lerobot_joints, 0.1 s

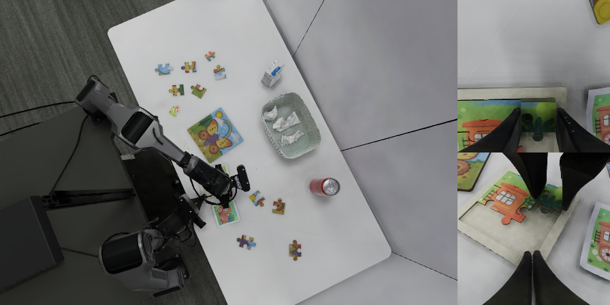R joints 84 114 -9 60 -59 8, 179 -127 16, 77 25 -58, 32 -95 1, 0. L joints -55 140 -115 1 64 -46, 264 -124 21, 6 -8 -99, -22 -97 7, 28. Camera 275 -124 1032, 5 10 -99, 91 -40 1
{"right_j1.pos": 83.6, "right_j2.pos": 113.9, "right_j3.pos": -8.5, "right_j4.pos": 60.4, "right_j5.pos": -58.9, "right_j6.pos": 7.8, "right_grip.pos": 0, "left_j1.pos": -55.1, "left_j2.pos": 140.4, "left_j3.pos": -115.3, "left_j4.pos": 1.1, "left_j5.pos": 64.0, "left_j6.pos": -46.1, "left_grip.pos": 28}

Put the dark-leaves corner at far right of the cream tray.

{"right_j1.pos": 83.4, "right_j2.pos": 113.7, "right_j3.pos": -8.6, "right_j4.pos": 60.6, "right_j5.pos": -57.4, "right_j6.pos": 7.7, "right_grip.pos": 0, "left_j1.pos": -55.1, "left_j2.pos": 140.4, "left_j3.pos": -115.3, "left_j4.pos": 1.1, "left_j5.pos": 64.0, "left_j6.pos": -46.1, "left_grip.pos": 43}
